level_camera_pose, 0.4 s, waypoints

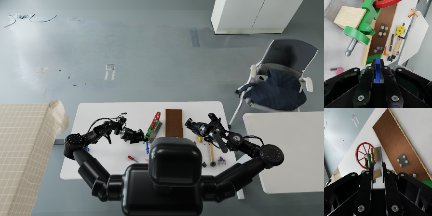R 174 993 516, -39 74 54, 62 65 -44, 17. L -87 1113 473, 82 58 -2, 56 -79 24, 10. Camera 1267, 1 84 54, 100 -2 0
R544748379461574554562565456017 L478778368582558498556421524010

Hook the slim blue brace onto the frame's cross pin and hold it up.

R524742365471585544593536490017 L497770372595532506522425562000
